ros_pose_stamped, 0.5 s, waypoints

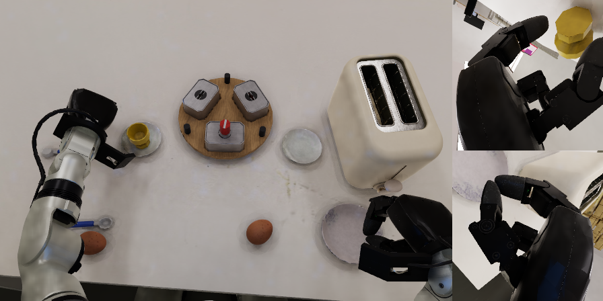R 195 -235 113, -4 26 -97, 99 16 0, 0, tips 7 84 125, 6 90 122, -40 44 61. L 416 301 32, 16 48 -86, -95 33 1, 48, tips -5 -57 132, -6 -114 135, -41 -42 56. Camera 50 -8 677, 45 3 -89, 6 -100 0
right_pose: {position: {x: 0.1954, y: -0.2349, z: 0.1134}, orientation: {x: -0.642, y: -0.755, z: -0.086, w: 0.100}}
right_gripper: {position: 0.0000}
right_thumb: {thumb_x: 0.0072, thumb_y: 0.0839, thumb_z: 0.1253}
right_index: {index_x: 0.0061, index_y: 0.0903, index_z: 0.1224}
right_middle: {middle_x: -0.0402, middle_y: 0.0445, middle_z: 0.0609}
left_pose: {position: {x: 0.4162, y: 0.3010, z: 0.0321}, orientation: {x: -0.559, y: 0.787, z: 0.154, w: 0.211}}
left_gripper: {position: 0.0485}
left_thumb: {thumb_x: -0.0049, thumb_y: -0.0571, thumb_z: 0.1324}
left_index: {index_x: -0.0062, index_y: -0.1144, index_z: 0.1352}
left_middle: {middle_x: -0.0408, middle_y: -0.0418, middle_z: 0.0558}

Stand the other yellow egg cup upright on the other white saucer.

right_pose: {position: {x: 0.1954, y: -0.2350, z: 0.1134}, orientation: {x: -0.643, y: -0.755, z: -0.086, w: 0.099}}
right_thumb: {thumb_x: 0.0071, thumb_y: 0.0841, thumb_z: 0.1252}
right_index: {index_x: 0.0061, index_y: 0.0904, index_z: 0.1225}
left_pose: {position: {x: 0.4169, y: 0.3051, z: 0.0152}, orientation: {x: -0.553, y: 0.791, z: 0.157, w: 0.209}}
left_gripper: {position: 0.0000}
left_thumb: {thumb_x: -0.0029, thumb_y: -0.0676, thumb_z: 0.1310}
left_index: {index_x: -0.0039, index_y: -0.1048, index_z: 0.1338}
